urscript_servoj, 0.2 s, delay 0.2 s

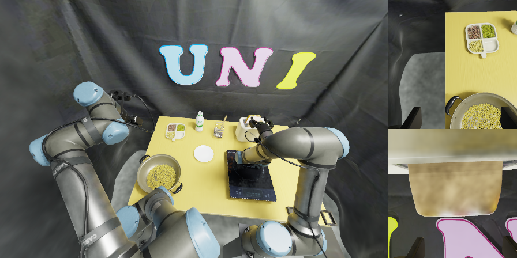R joints -83 -126 -120 62 87 180, 693 -370 245, 99 9 -9, -9 100 1, 86. L joints -46 -54 -111 -85 72 41, 375 365 420, 47 -1 -88, -2 -100 0, 88. Camera -119 25 962, 67 4 -74, 9 -100 2
servoj([-1.4530, -2.1919, -2.1009, 1.0820, 1.5246, 3.1460]) # right
rq_move(4) # right
servoj([-0.8092, -0.9437, -1.9375, -1.4776, 1.2618, 0.7186]) # left
rq_move(0) # left

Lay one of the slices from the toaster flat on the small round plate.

servoj([-1.4521, -2.1963, -2.0988, 1.0829, 1.5228, 3.1453]) # right
